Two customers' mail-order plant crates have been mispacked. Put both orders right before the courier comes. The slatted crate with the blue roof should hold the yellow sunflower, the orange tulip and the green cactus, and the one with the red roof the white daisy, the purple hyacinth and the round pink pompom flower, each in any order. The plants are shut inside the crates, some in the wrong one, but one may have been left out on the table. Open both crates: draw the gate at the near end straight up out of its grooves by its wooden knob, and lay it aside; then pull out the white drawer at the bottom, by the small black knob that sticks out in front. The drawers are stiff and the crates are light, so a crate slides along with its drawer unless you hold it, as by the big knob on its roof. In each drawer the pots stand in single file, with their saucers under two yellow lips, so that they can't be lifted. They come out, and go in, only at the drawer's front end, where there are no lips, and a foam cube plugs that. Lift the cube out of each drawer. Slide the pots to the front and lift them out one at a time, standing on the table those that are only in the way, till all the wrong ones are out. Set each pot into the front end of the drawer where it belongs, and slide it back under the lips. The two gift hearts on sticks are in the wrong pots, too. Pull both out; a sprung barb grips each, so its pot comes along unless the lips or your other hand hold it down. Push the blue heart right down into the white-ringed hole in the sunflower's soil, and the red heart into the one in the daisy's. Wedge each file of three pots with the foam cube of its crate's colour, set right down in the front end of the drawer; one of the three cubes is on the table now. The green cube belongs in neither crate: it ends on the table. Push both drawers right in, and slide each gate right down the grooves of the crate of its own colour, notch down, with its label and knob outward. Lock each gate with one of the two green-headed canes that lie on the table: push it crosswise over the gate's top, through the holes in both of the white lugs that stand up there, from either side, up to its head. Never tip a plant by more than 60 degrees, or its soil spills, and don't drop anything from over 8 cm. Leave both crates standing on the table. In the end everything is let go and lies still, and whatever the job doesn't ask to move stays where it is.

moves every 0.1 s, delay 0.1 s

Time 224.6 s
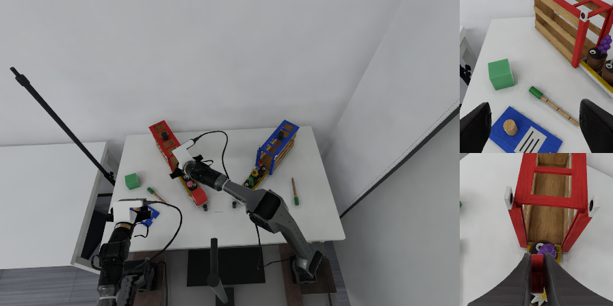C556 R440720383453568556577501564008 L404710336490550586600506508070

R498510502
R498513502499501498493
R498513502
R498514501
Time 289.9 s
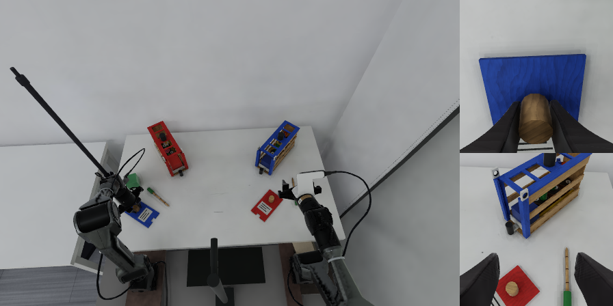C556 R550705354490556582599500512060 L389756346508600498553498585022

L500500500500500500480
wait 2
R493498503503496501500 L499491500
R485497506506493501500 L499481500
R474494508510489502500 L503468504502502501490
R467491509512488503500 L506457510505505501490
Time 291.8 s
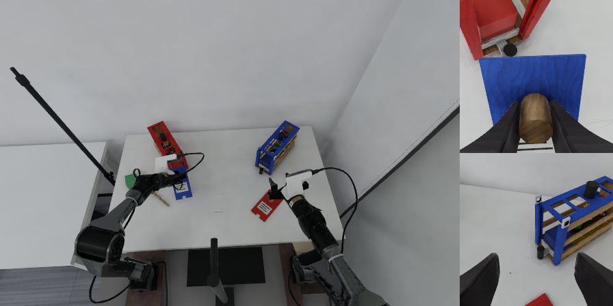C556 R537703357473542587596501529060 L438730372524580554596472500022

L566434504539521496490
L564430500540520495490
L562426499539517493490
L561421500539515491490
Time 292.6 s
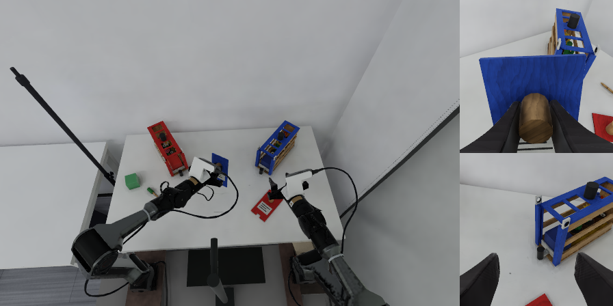C556 R537702357473542587596500529060 L482702371557538573581487443022

L560432545528498487490
L559438549526497486490
L556444549525495486490
L552447547524495486490
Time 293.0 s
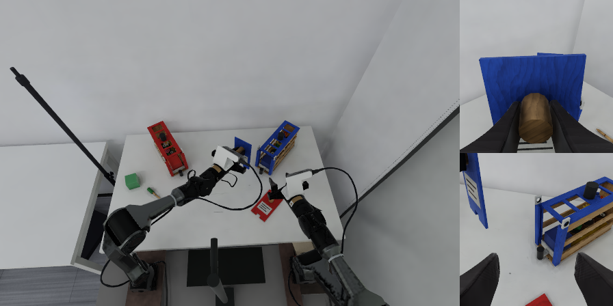C556 R537702357473542587596500529060 L504695385561522576578494438022

L542451535522495487490
L532453525520496488490
L521456512517497489490
L514456504515498490490
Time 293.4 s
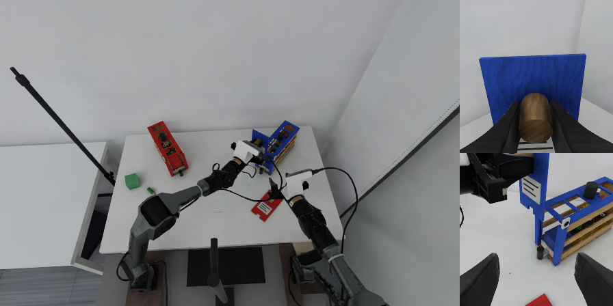C556 R537702357473542587596500529060 L521700396562515577579497438022

L508454499514498490490
L504451497513498490490
L499444499514498490490
L495438502514497489490
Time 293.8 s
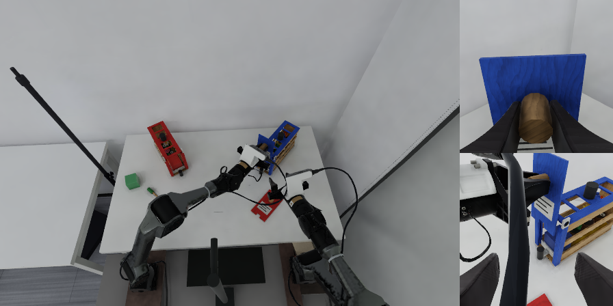C556 R537702357473542587596500529060 L526707395563517576577498436022

L493435504514497488490
L493435504514497488490
L493435504514496488490
L493435504514496489490
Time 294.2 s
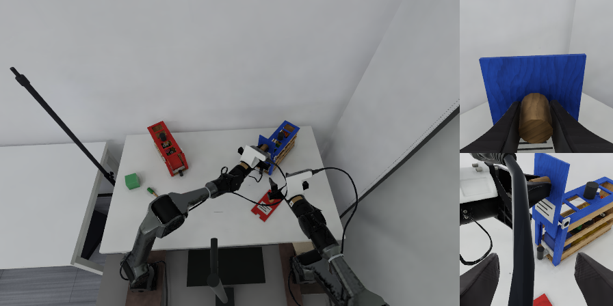C556 R537702357473542587596500529060 L527707395563516576577498436022

L493441503513497490490
L493455501510497492490
L495474501506498495490
L497489501503499498490
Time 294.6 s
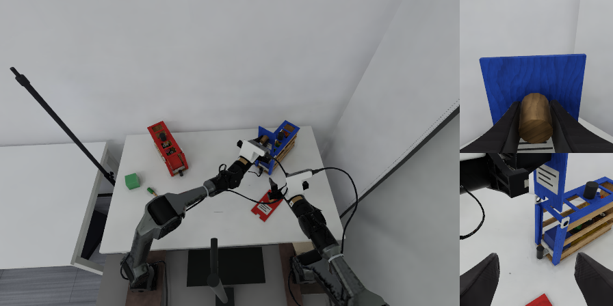C556 R537702357473542587596500529060 L526693396562503579579498438022

hold
L501504500
L501504500
L500504500
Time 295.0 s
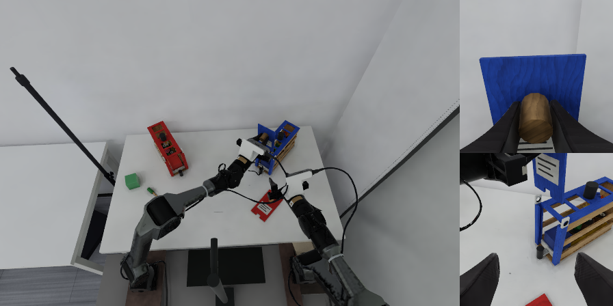C556 R537702357473542587596500529060 L525690396561500579579499439022

L500503500
L500503500
L500503501
L500503501
L500503500
L500503500
L500503500
L500503500
L500503500
L500502500
L500502500
L502504500500501501490
L503506499500502502490
L504507499500503502490
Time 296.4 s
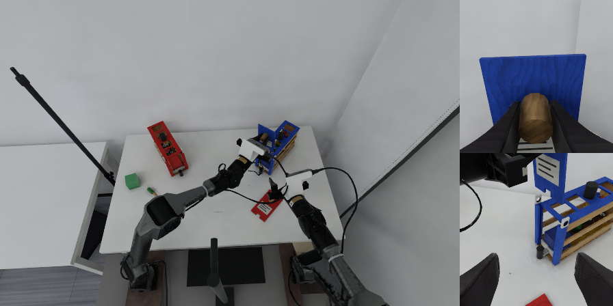C556 R537702357473542587596500529060 L526691395562501578578499438022

L504508499500503502490
L504509499500503502490
L504509500499503502490
L502506501
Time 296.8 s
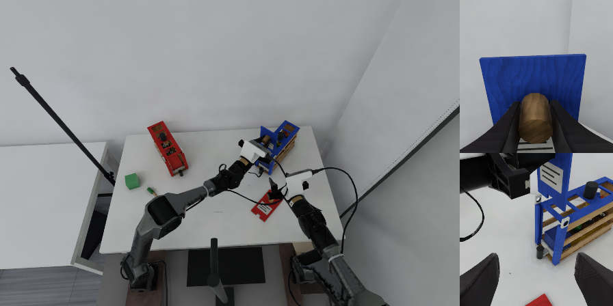C556 R537702357473542587596500529060 L528693394565502576576501435022

L500503501
hold
L499499501
L499499501
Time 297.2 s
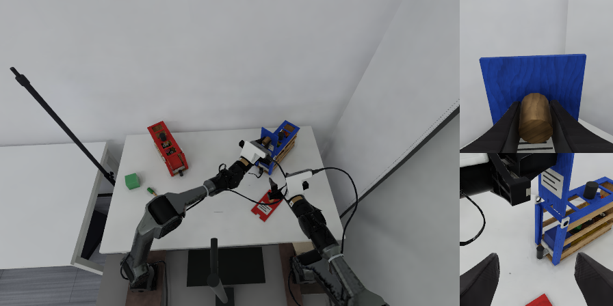C556 R537702357473542587596500529060 L528694394566504575575501434022

L499499501
L499499501
L499499501
L499499501
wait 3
L499499502
L499500503
L498500504500499500490
L499500504
L500499502
L500498501
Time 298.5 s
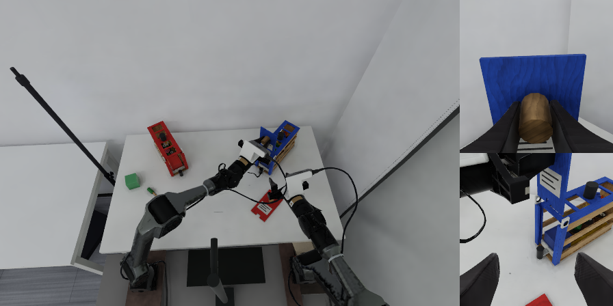C556 R537702357473542587596500529060 L527695395566504575575501434022

L501497501
L500497501
L500497501
L500497501
L501497500
L501497500
L500498500
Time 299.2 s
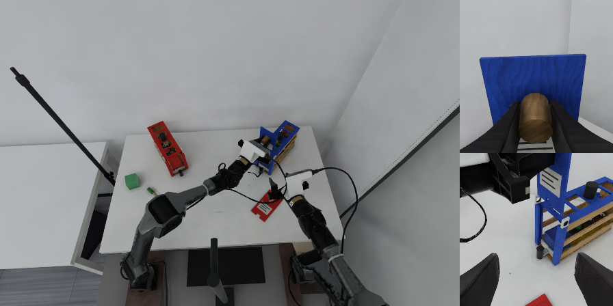C556 R537702357473542587596500529060 L527695396566504575575501434022

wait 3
L501505500
L502509501499500501490
L502513502
L502515502498500502490
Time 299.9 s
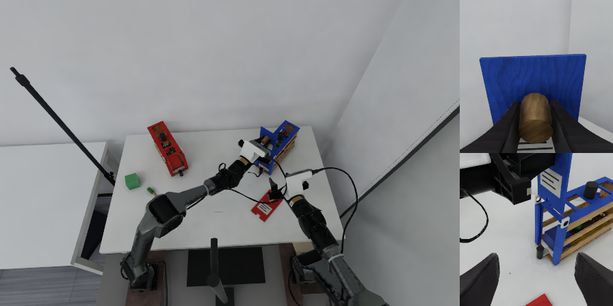C556 R537702357473542587596500529060 L528696396565504575575502434022

L502514502
L502512501499500502490
L501511501
L501509501499500501490
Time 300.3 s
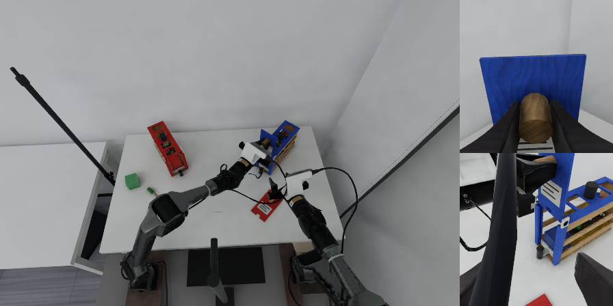C556 R537702357473542587596500529060 L528701396565507575575502434022

L500506500
L500504500
L501505501
L502505502
L502506501
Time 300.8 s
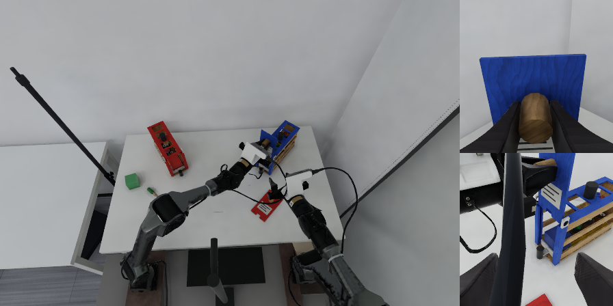C556 R537702357473542587596500529060 L528701397565507575575502434022

L500506500
L500507499499500501490
L500509499
L500511500499500502490
L501513501
L500513501
L501513501
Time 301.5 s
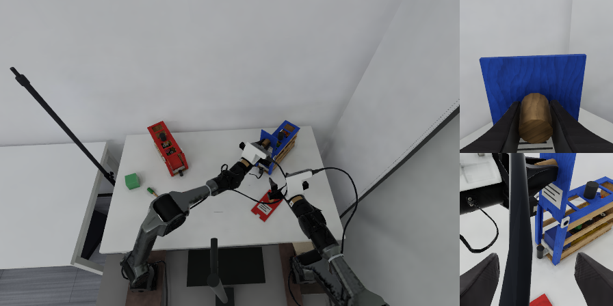C556 R537702357473542587596500529060 L528701397565507576576502435022

L501513501
L501512501
L501512500498500502490
L501512500498500502490
L501512500
L500511500
L500511500
L500510500
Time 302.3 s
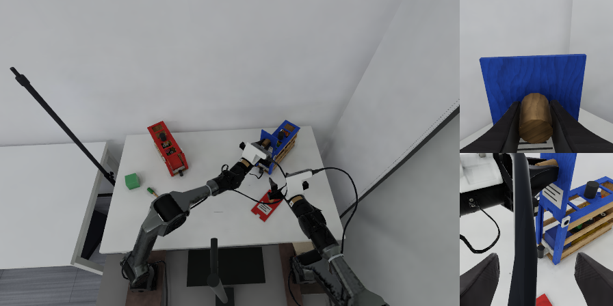C556 R537702357473542587596500529060 L529702397565507576576502435022

L501510499
L500506499
L499503499
L499500499499500501490
L499497498
L498498497
L496498496
L497500496
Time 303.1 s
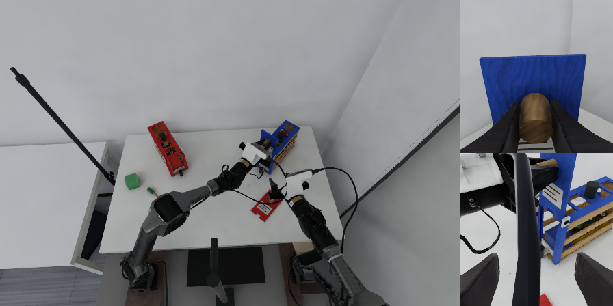C556 R537702357473542587596500529060 L529702397565507576576502435022

L497502496
L497499497
L497495498
L499494499
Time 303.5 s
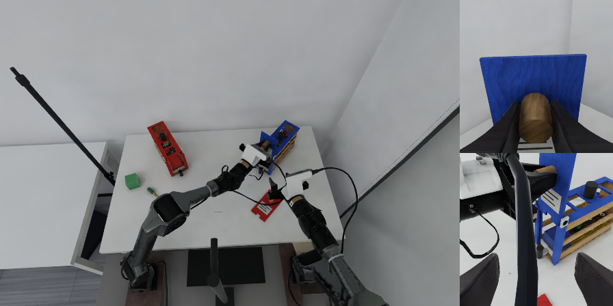C556 R537702357473542587596500529060 L528704396565509576576503435022

L500494500
L501494501
L502491502
L501487501
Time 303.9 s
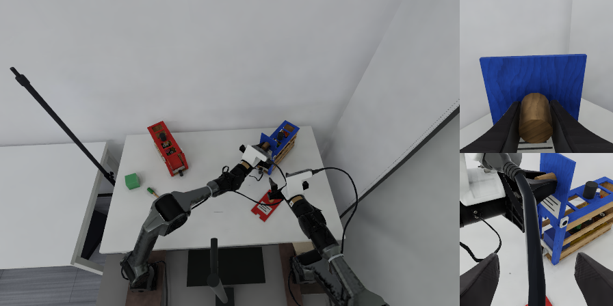C556 R537702357473542587596500529060 L529707397565511575576503435022

L500484500502500497490
L499482499502500497490
L499484499502500497490
L499484499502500497490
L499484500502500497490
L499484500502500497490
L499484499502500497490
L499484499502500497490
L499484499502500497490
L499484499502500497490
L499485499502500497490
